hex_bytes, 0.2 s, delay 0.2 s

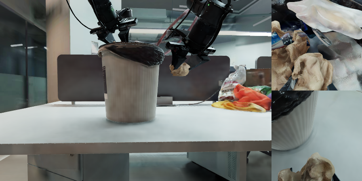R 138 -54 458, -28 70 66, 92 0 39, 45. L -50 -141 522, 34 65 68, 89 0 -45, 37. Camera 122, 0 2 100, 100 0 0

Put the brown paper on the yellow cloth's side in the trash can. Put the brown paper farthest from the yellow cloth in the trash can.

8D779D6EF7FE8337FDFFF80A7FE7E17FE7F97F34B5
